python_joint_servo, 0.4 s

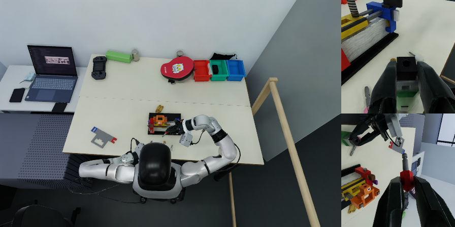R joints -72 -79 43 -12 34 -48 66, 198 -40 298, -5 81 -58, -4 58 81, 14. L joints -12 80 -73 -37 -36 -21 9, 185 44 89, 55 -80 -25, -83 -57 0, 20. Camera -155 -40 1126, 48 0 -88, 3 -100 2
right.servo_j([-1.263, -1.375, 0.758, -0.203, 0.587, -0.831, 1.143])
right.gripper.move(0.014)
left.servo_j([-0.203, 1.404, -1.275, -0.650, -0.624, -0.365, 0.162])
left.gripper.move(0.020)

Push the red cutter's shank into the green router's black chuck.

right.servo_j([-1.339, -1.169, 0.759, -0.309, 0.302, -0.855, 1.126])
right.gripper.move(0.000)
left.gripper.move(0.000)
